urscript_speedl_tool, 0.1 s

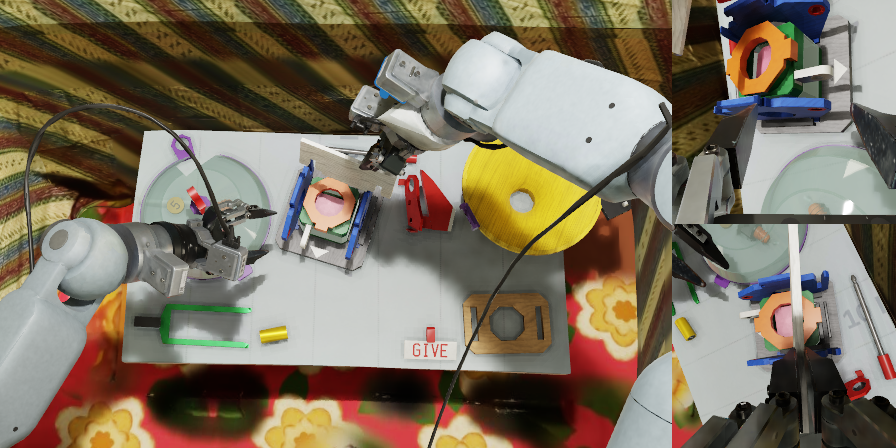R 39 1091 386, -41 91 2, 38 15 91, 6. L -99 1190 317, 68 67 29, -22 57 -80, 60. Camera 1316, 0 96 27, 100 0 0

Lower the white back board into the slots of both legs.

speedl(in_tool([-0.009, 0.102, 0.189, -0.38, -0.04, -0.52]), a=5) # right
rq_move(255) # right
speedl(in_tool([-0.005, 0.004, -0.001, 0.00, 0.00, 0.00]), a=5) # left
rq_move(105) # left
